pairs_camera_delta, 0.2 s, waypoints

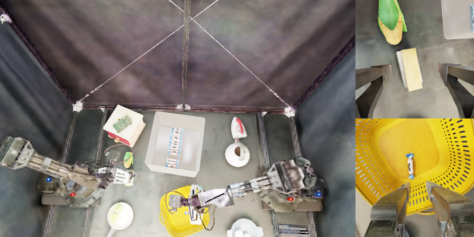R 64 384 1080, -14 44 89, 5 -89 45, 24. L -244 257 1161, 33 6 94, 94 10 -33, 62. Camera 1243, 0 -43 -90

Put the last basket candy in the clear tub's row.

R: position x=+5 y=+30 z=+30 rotation rx=+0.5 ry=+1.2 rz=-1.0 grip=+1
